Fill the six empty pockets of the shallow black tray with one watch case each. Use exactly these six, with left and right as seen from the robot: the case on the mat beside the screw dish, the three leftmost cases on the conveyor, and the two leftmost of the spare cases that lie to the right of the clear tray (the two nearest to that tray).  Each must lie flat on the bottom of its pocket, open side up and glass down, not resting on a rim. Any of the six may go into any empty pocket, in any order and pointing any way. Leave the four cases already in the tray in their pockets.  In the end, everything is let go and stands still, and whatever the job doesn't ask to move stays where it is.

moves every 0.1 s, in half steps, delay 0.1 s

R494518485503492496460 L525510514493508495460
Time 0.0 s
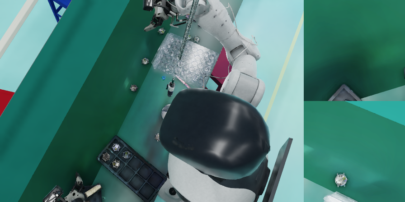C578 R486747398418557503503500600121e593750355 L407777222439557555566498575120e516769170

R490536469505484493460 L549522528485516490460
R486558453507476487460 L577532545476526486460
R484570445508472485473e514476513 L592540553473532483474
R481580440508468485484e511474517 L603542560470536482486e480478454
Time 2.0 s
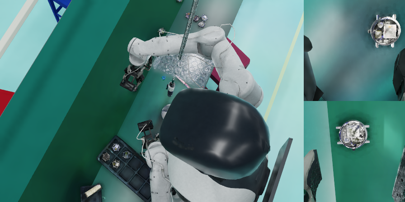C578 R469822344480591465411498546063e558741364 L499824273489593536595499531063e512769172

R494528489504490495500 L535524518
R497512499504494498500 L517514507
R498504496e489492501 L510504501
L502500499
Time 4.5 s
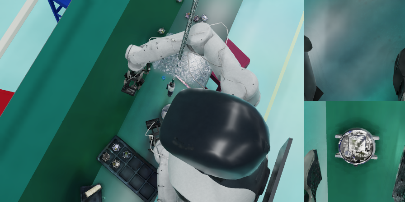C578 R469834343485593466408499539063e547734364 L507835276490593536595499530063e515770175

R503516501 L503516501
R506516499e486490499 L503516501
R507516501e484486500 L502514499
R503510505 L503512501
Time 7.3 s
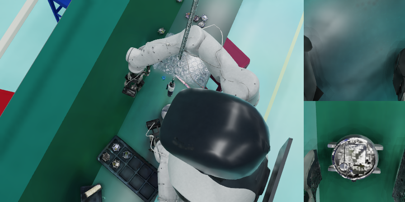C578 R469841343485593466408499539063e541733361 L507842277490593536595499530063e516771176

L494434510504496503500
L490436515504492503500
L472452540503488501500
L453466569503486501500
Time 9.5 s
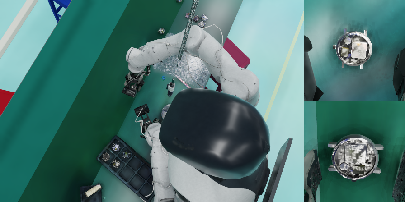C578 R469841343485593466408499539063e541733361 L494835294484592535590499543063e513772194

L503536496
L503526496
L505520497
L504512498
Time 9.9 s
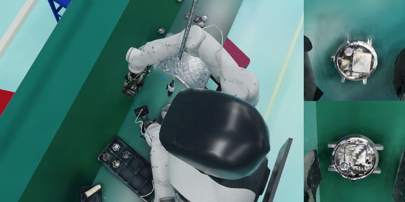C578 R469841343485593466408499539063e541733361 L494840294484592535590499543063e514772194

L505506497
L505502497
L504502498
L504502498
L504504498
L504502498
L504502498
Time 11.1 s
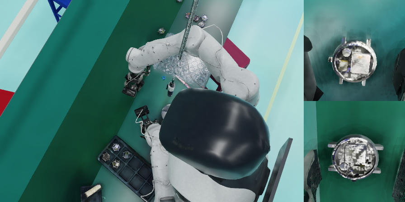C578 R469841343485593466408500539057e541733362 L494841294485593534590499543056e514772194

R501494502501500502475 L500500500500500500476
R498496501499500503483 L500500500500500500491
R496472502499502503483 L500476500500500500491
R497448504500502500483 L500450500500500500491
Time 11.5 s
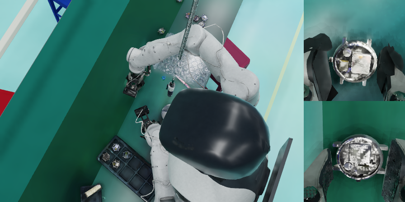C578 R471840343485593466408500539043e542732363 L495841293485593534590499543035e514772194

R493450499499496503490 L490438490503496501490
R494466494499492503490 L482442475504490503490
R504476486500488500490e492470507 L470452444501484502490
R506476481500484500490e488468507 L462458421500482500490
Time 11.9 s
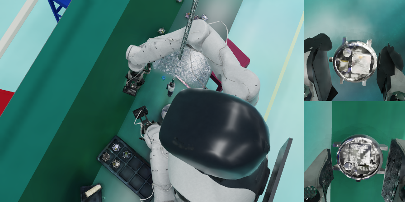C578 R471833342487593466407500536043e544728365 L493830290483593534588499547035e513772189

R505482472501482502490 L451474401501480502490
R509488466501480502490 L450486395501480502490
R511496462498480501490 L449498389500480500490
R511498462498482501490 L447502390500478500490
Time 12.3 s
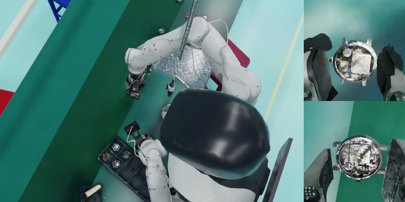C578 R473830337491593465403499523043e543724366 L484826270479593532581498558035e514770174

R511500462500482500490e479482495 L446506388498478501490
R513500461500480500490e474478494 L449504389498478501490
R509498466500480500490 L448508392499478503490
R510502467500482500490 L450510395499480503490
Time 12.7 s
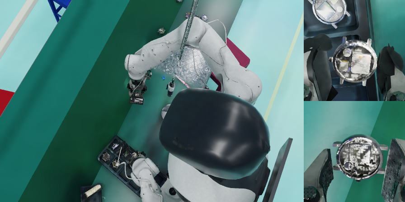C578 R476831329496593464401500510043e539722365 L474827249475593528572498570035e516763157

R509502470500486500490 L461516412498484501490
R509504475500488500490 L466518428498486501490
R505504484498492501490e479484491 L478518451500490500490
R502504487498494501490e477480492 L483516464498494501490
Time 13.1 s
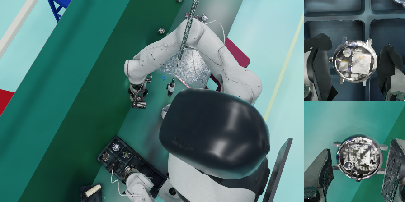C578 R478832324499593463400500501043e537722363 L467830233472593526564498577035e519757148

L492510481
L495504491e510502501
R497498499 Le509502504
R496498497
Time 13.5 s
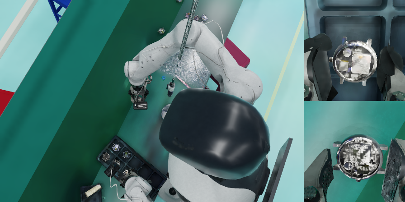C578 R478832323500593463400500499043e535720363 L466831230471593525563499578035e520756146

hold
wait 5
R500504500 L498504501
R500510500 L498510501
R501514502 L497512504
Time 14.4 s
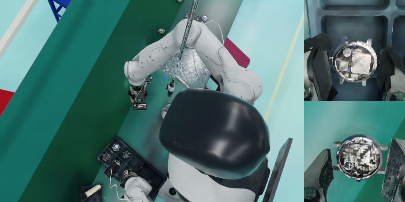C578 R477832322500593463400499499043e534720362 L465832229471593524562499578035e521756147

R504516503 L497512504
R502516504e484496491 L496510505
R502516504e481494490 L496512505
R501512506 L497512506
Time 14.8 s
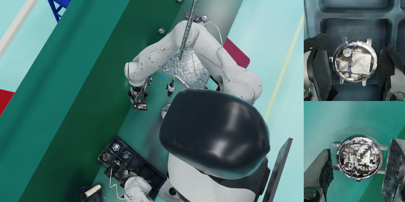C578 R478835322500593463400499499043e533721361 L465835229471593524562499578035e521757148

R500512504 L498512505
R499514503 L497510504
R503516501 L497510504
R504516503 L497512504
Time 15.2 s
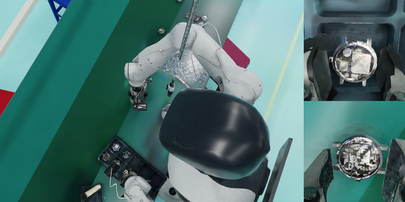C578 R477837322499593463400499499043e531721360 L465837230471593524562499578035e521758149

R504516503e488500491 L497512506
R502516504e485500490 L496512505
R500512504 L496510505
R498506505 L499504503
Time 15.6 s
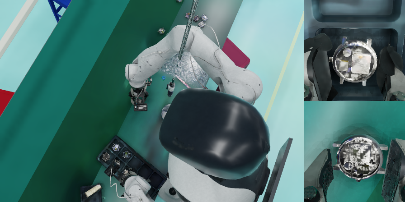C578 R478839322500593463400499499043e529721358 L464840230471593524562499578035e521758149

R501504502 L500500504
R503504501 L500498504
R503504501 L500498504
R503504501 L500498504
R503502501 L500498504
L497498504
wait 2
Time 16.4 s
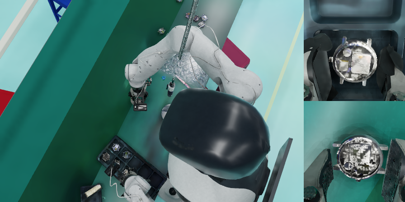C578 R477840322500593463400499499043e529722358 L464840230471593524562499578035e521759150

hold
hold
R501500502500500500518 L500500500500500500514
R501500502500500500518 L500500500500500500507
R500500500500500500514
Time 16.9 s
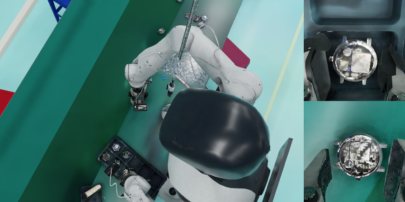C578 R477840323500593463400499499051e529722358 L464840230471593524562499578040e521759150

hold
hold
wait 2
R500476500 L500476500
R500450500 L500450500
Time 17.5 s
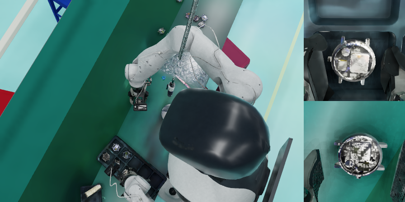C578 R478839322500593463400499499059e530721359 L464840230471593524563499578042e520759150

R497444511500510500500 L500442513500506500500
R495450516501518502500 L506446528500512500500
R501454536500526500500 L508448561501520502500
R499452548498534501500 L511450587501526502500
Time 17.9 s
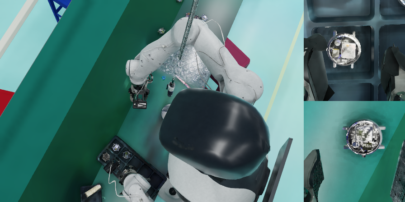C578 R479830325497593464400500508059e534715363 L465829235473593525567499574042e517759150

R500464568501538502500 L514464611503528501500
R503474573501538502500 L514476619503528501500
R506486579501540502500 L515490621500530500500
R508494582501540502500 L514496622500530500500
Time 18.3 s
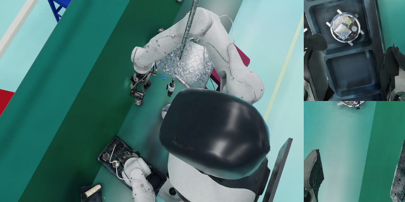C578 R479824338487593465406500534059e544711369 L469823256479593531581499559042e509765163

R511500580500540500500 L514500619500530500500
R509502584500542500500 L514504619500530500500
R510504586502540499500 L514504619499528503500
R512504585502540499500 L516504619498528501500
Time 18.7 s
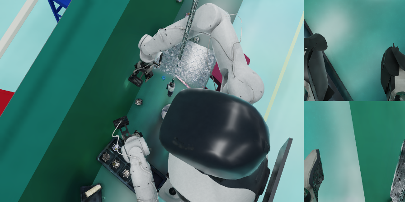C578 R481824354478593470420500560059e553711372 L472823280486593535591499540042e502769183

R511506583502540499500e541516508 L518506618500530500500
R511508583500540500500e538518507 L514508618500528500500
R508510578498540501500 L514514611498526501500e469474603
R510512577502538499500 L513516609498526501500e473466601
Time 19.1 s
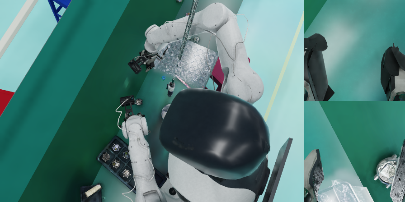C578 R483825371471593478440500580059e560713373 L476824304494592538598498521042e496767204

R509512563502532499500 L508520587498522501500
R507514551500526500500 L506522570498518501500
R506514536500518500500 L503522544498512501500
R503512526500512500500 L504518529498508501500
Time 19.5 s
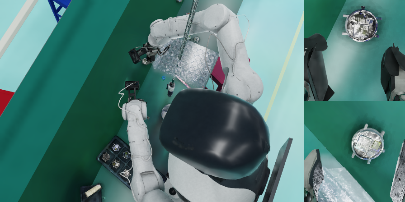C578 R485828382467593485458500591059e561715373 L478828322499592538600499505042e493761220

R499504510 L501512511
R497500504 L499504503
R496498500
hold
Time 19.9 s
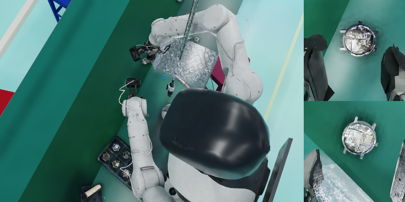C578 R486829385467593486461500592059e561716373 L479830324500593538600499503042e493759224

hold
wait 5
R500508500 L502508499500500500521
R500516500 L503516501500500500521
R500526500 L504528500500500500513
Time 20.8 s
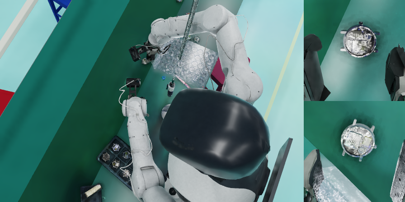C578 R485830385466593486461500592059e560717373 L479830324499593538600499503055e494759224

R500532500 L507534501
R502534499 L505538497
R504534498502500499500 L505536497
R504530498 L504532495
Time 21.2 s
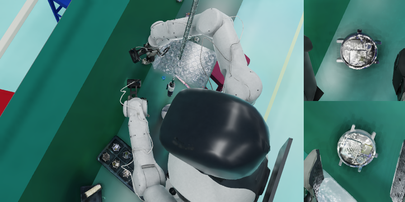C578 R485836385466593486462500592059e557720372 L479836325499592538600500503062e494759226

R504526498 L504526498e493492508
R503518501 L502520499e490492507
R502512499 L495512498
R502506499 L499506498
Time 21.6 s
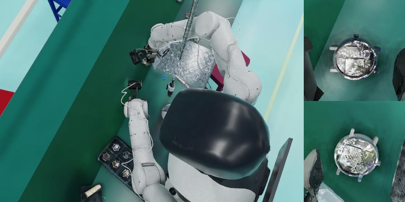C578 R485840385466593487462499592059e555722371 L480841325500593538600499503062e494758227

R502504499
hold
hold
hold
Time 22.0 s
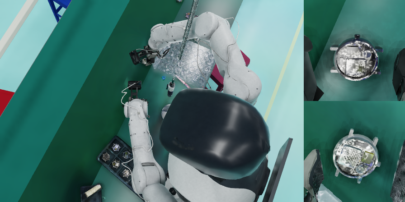C578 R485841385466593487462499592059e555723370 L480842325500593538600499503062e494758227

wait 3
R502500499500500500466 L500500500499500498463
R502500499500500500466 L500500500499500498463
R502500499500500500477 L497500499500500500475
R501500502500500500490 L499500498500500500485
